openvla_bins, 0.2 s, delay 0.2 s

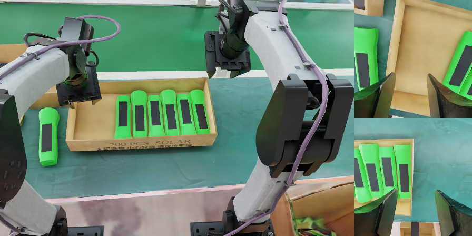R 119 -122 742, -13 13 98, 99 -2 13, 57. L -255 -44 736, -24 14 96, 95 -18 26, 47. Camera 718, 9 -56 -82

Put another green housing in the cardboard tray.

128 128 128 128 128 128 171 95 139 126 123 132 129 134
